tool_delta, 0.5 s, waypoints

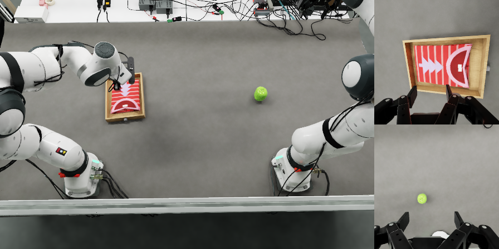R 537 728 809, 0 99 -10, 100 -1 -7, 88. L -346 1008 664, -14 96 23, 10 24 -97, 60. Camera 1187, 1 92 39, 100 -1 0

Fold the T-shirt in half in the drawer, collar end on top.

L450481490471513498499
